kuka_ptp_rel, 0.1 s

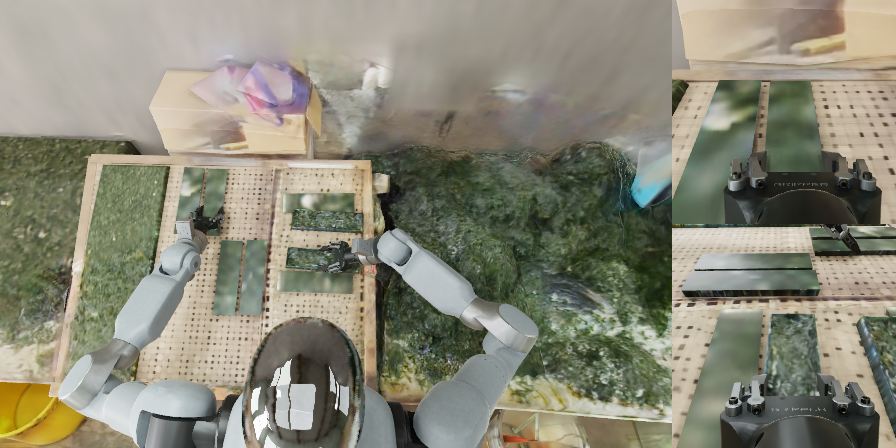R joints -10 54 -42 84 22 -13 -43, 545 30 118, 20 74 -64, 95 -1 30, 54. L joints 50 -37 -6 -87 -62 19 -15, 701 389 162, 92 -2 -38, -1 -100 3, 62. Camera -104 -26 1269, 57 0 -82, 4 -100 2

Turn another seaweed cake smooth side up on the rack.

R: PTP_REL {A1 0.46, A2 -0.47, A3 0.42, A4 1.32, A5 0.57, A6 -1.16, A7 -0.22}
R: GRIP(35.9)
L: PTP_REL {A1 0.62, A2 0.87, A3 -0.93, A4 -1.86, A5 -1.14, A6 0.81, A7 -0.82}
L: GRIP(63.4)
